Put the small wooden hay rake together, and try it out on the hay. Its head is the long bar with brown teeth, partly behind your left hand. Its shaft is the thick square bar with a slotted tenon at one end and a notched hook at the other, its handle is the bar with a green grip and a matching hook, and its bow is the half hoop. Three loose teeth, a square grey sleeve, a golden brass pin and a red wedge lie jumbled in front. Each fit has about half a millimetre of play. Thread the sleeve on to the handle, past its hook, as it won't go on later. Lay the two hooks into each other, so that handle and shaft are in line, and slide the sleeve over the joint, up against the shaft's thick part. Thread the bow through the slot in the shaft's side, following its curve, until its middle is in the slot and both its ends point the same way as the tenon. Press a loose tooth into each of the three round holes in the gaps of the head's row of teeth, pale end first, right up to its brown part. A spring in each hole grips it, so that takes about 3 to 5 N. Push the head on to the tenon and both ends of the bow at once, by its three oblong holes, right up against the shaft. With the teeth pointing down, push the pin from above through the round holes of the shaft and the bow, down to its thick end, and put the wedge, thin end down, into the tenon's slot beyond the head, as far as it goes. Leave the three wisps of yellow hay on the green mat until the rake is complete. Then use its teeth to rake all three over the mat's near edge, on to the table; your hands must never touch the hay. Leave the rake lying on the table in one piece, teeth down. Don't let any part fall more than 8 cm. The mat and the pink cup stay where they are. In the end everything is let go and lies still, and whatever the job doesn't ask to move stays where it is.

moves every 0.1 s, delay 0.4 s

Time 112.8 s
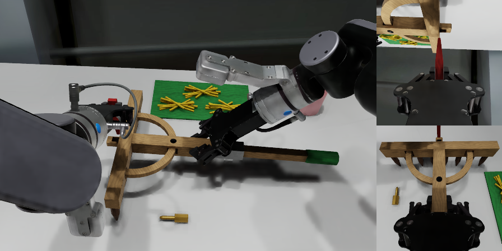C545 R507629366430571504494500400024e587561294 L475609369509553585600495493013e420515289

hold
hold
hold
L499501500501499500508
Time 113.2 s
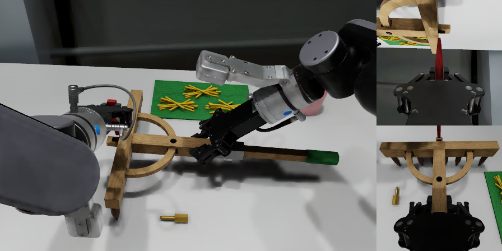C545 R507629366430571504494500400024e587561294 L475609369509552585600495493013e420516289

L498503500
L499505500e490516499
L499506500e486520498
L498509499
L499509499
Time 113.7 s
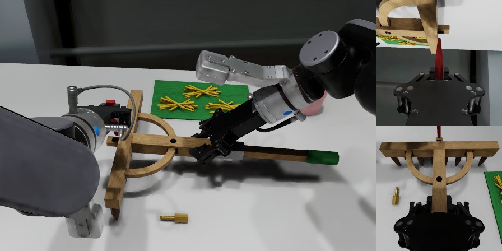C545 R507629366430571504494500400024e587561294 L474610369508552585600495494014e419517289

L500509500e492519499
L501510501e489524498
L499511500
L499510499
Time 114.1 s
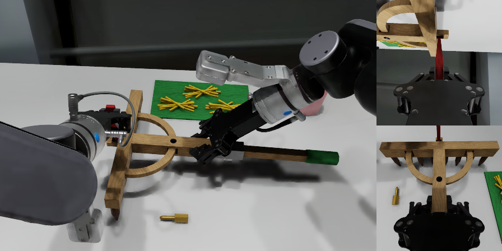C545 R507629366430571504494500400024e587561294 L474612368508552585600495494014e415523289

L500506500e493517497
L500506500e491520495
L499507500
L499506499
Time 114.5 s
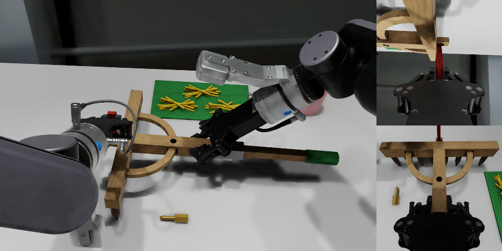C545 R507629366430571504494499400024e587561294 L474616369508552585600495494014e413529288

L500505499
L501507500e495516497
L501505500e495515497
L499503499
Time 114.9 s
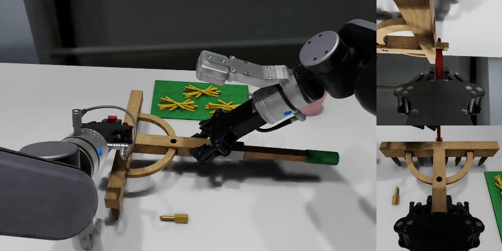C545 R507629366430571504494499400024e587561294 L474618369508552585600495494014e411534287

hold
hold
hold
L500500499500499500514
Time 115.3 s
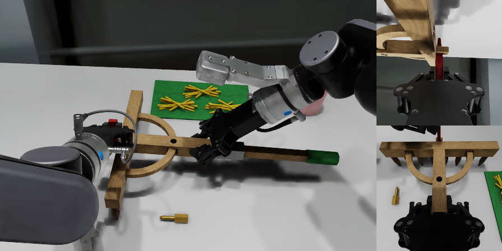C545 R507629366430571504494499400024e587561294 L474620369508552585600495494014e410538287

L500500499500499500513
L502500500500500500509
hold
hold
hold
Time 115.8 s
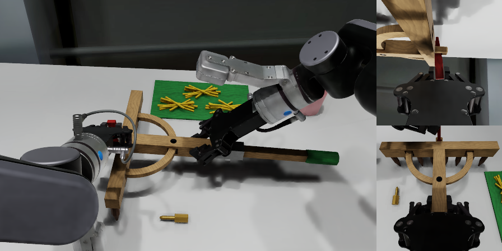C545 R507629366430571504494499400024e587561294 L474620369507552585600495495020e410538287

hold
L499494490
L498488481
L500488479498503503500
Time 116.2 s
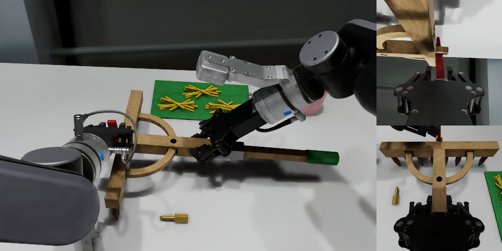C545 R507629366430571504494499400024e587561294 L474620369507552585600495494025e410538286

L501492483496504506500e490495492
R500498500 L505496488494506510500e497496498
R500496500 L509499492492507512500
R500494500 L511500494492508514500
R500492501 L513498496492509514500
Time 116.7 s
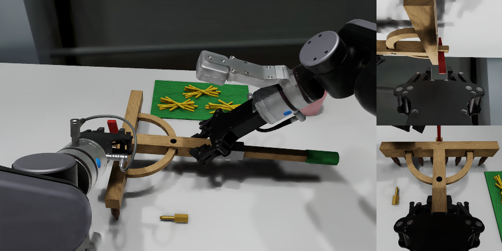C545 R507629366430571504494499400024e587561294 L475617362508554584600498492025e408535285

R500492502 L512499496492510513500
R499494502 L512498496492510513500e512491507
R499495502 L511499496492510513500e513492507
R499496502 L512499496492510512500
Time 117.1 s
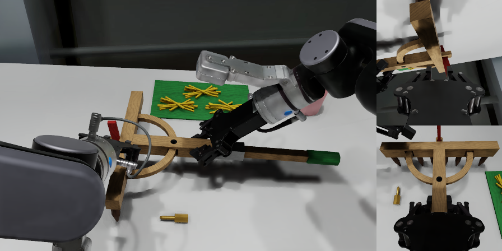C545 R507629366430571503494499400024e588560294 L478618357505565575597514481025e410532286

R499496502 L512499496491511511500
R499497501 L513499496491511511500
R499498500 L512499497491511511500
L512500496491512510500
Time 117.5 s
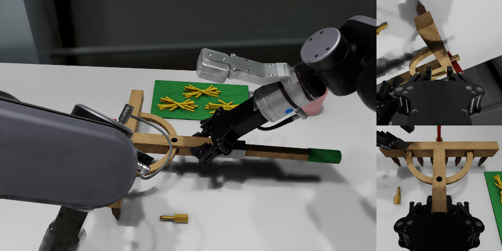C545 R507628366430572504494499400024e588560294 L482619354502575566589529464025e415527289

L511501497491513509500
L511502496491513509500
L510503496491512509500
L510503496490513509500
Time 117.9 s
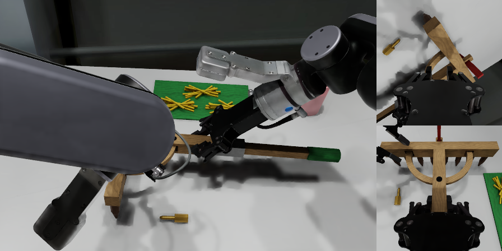C545 R507627366430571504494499400024e588560294 L488620351499585552574535443025e424522293

L510504496490513509500
L510505496491513508500
L511507495490514507500
L510508495489514507500
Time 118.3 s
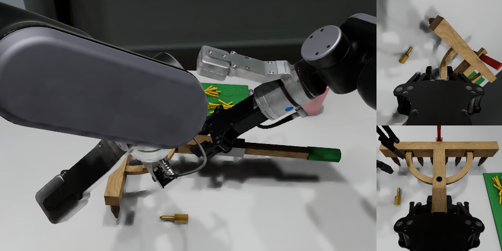C545 R507627366430571504494499400024e588560294 L492622348497591541560534427025e431520295

L509509495489513506500
L509510495490513506500e530497502
L508512495490514506500e531498501
L509511496490515505500
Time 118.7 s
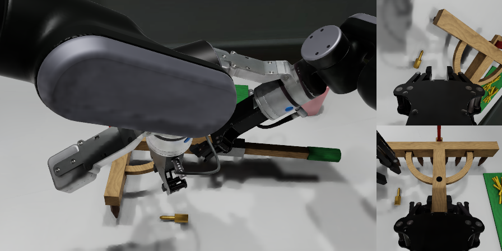C545 R507627366430571504494499400024e588560294 L496624346494596527540527412025e440520296

L508511497490513504500
L507511497491512504500
L505509499494509503500e511516502
L502509500497505502500e499519504
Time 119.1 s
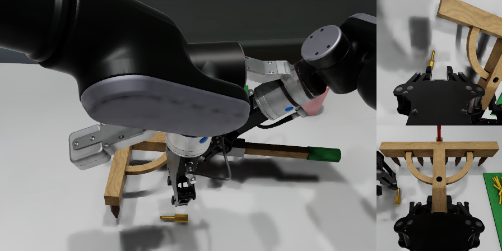C545 R507627366430571504494499400024e588560294 L501628342492599512519514403025e451520297

L502509498
L501508499498501500500
L500507500
L500508501499501501500e496516502
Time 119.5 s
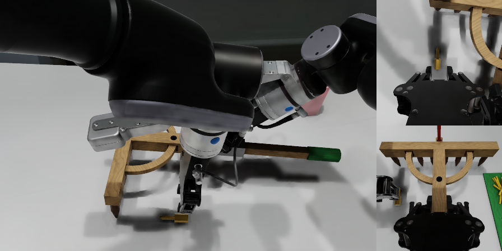C545 R507627366430571504494499400024e588560294 L504632341488599503503504400025e459522298

L499508500499502501500e494519503
L501506499
L500502499
hold
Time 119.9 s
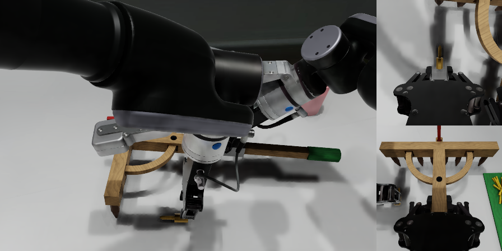C545 R507627366430571504494499400024e588560294 L505635340488599501501501400025e459527298

hold
L498500501
L498500501
hold
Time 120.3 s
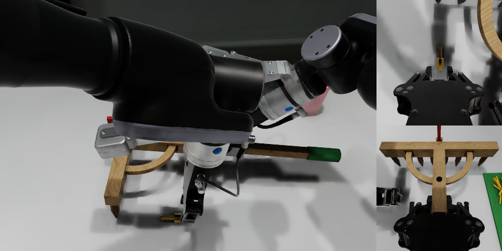C545 R507627366430571504494499400024e588560294 L505637340488599500500500400025e458531299

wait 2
L500505500
L500509500
L500511500
L501508500e497513501
L501507500e497513501
L502508499
L500508500
L501508500
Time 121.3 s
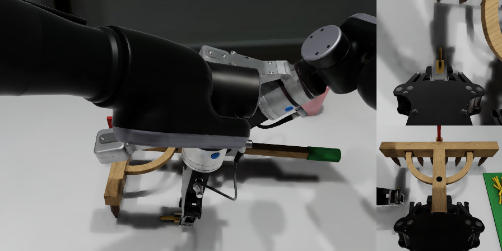C545 R507627366430571504494499400024e588560294 L504640340487599501500501400025e458533299

L501505500
L501502500
hold
hold
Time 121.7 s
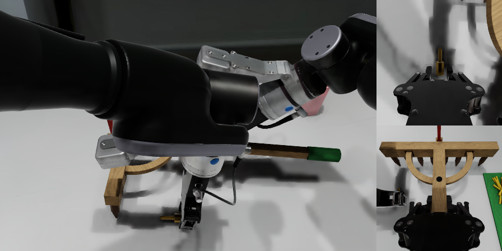C545 R507627366430571504494499400024e588560294 L504643340488599500501500400025e457537299

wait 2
L500500500500500500475
L500500500499500500475
L500500500499500500485
L500500500500500500489
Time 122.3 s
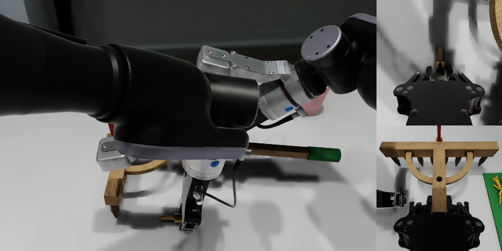C545 R507627366430571504494499400024e588560294 L505644340488599500500500400025e458537299

L500500499500500500489
L500500499500500500489
L500487500
L500473500501499498490
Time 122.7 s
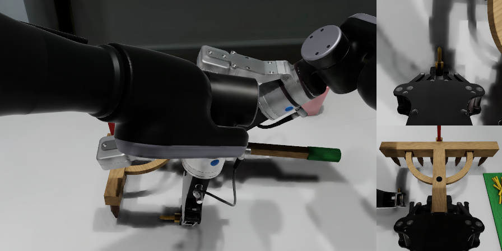C545 R507627366430571504494499400024e588560294 L505644340488599500500500400012e458537299

L500468506504497492490
L498472511506496487490
L496476512507495485490
L498477512508495483490
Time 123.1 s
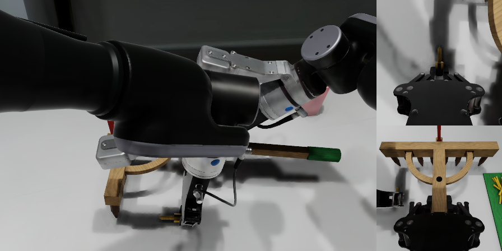C545 R507627366430571504494499400024e588560294 L505639340488599500501500400012e454535299

L498477511507495482490
L497477511507495481490
R500495500500501501490 L497477511507495481490e457501485
R500491500 L497477510506495481490e461502484
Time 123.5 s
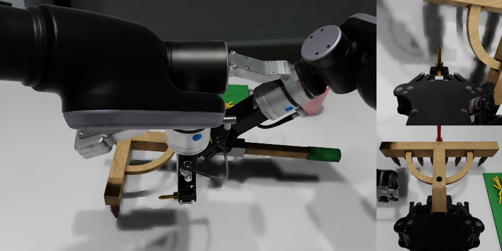C545 R507627366430571504494499400024e588560294 L504631344505599509506509401012e440532298

R500488500 L496476512506495482490
R500488500 L496476513506494482490
R500487501 L496478512505495482490
R500487500 L496479511505496481490
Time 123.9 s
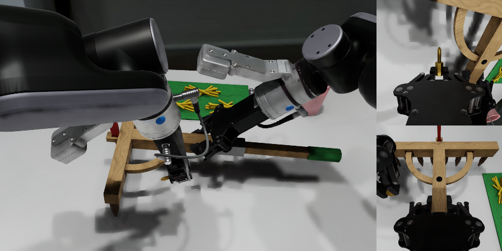C545 R507626366429571504493499400024e589559294 L504622348530593520516515402012e422533293

R499489500 L495481512504496481490
R499490500 L495483511504496481490
R499495500 L496485512504496481490
R500497500 L495487512503496481490
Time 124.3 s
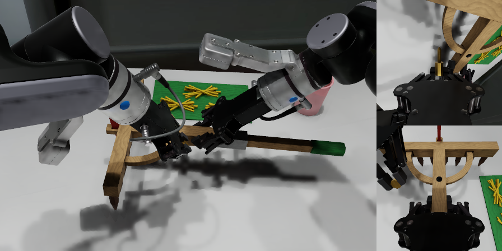C545 R507622366429571504493499400024e591558294 L504612354551581529526518405012e409537286

L495489513503496481490
L494491513503496481490
L494496512503497481490
L494498513503498481490
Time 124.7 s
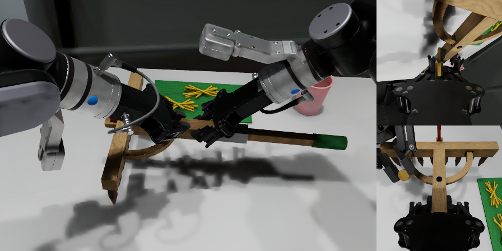C545 R507619366429571505493500400024e592557294 L503605358570562536535515407012e402542280

L494502512502498483490
L496504510501499485490
L499504507501500488490
L499505506501499491490
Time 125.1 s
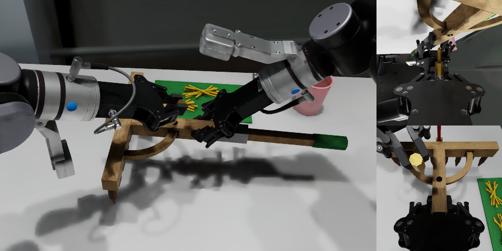C545 R507619366429571504493499400024e592557294 L502600363583538542542509409012e399549276

L499506505501499493490
L499507504500500494490
L499505504500500495490
L500502503
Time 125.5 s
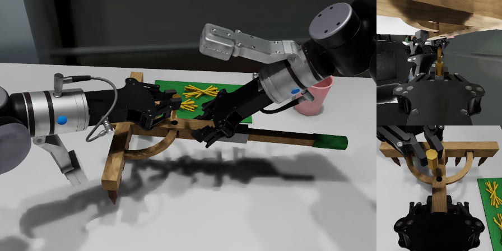C545 R507619366429571504493499400024e592557294 L501601366588520543544503410012e401556276

hold
hold
hold
hold
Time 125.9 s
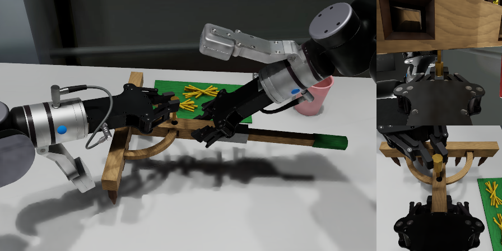C545 R507619366429571504493499400024e592557294 L500604368589513544544500410012e404560276

hold
hold
L500502500500500500508
L500503500
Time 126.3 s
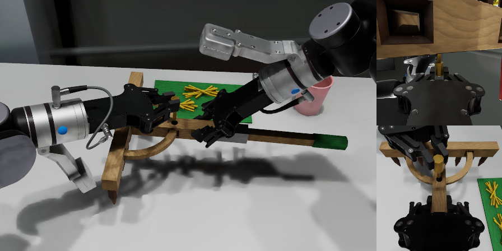C545 R507619366429571504493499400024e592557294 L500603368589512544544500410012e404561276

L500505500
L500506499
L500507499
L500508499
L500510499
L500511499
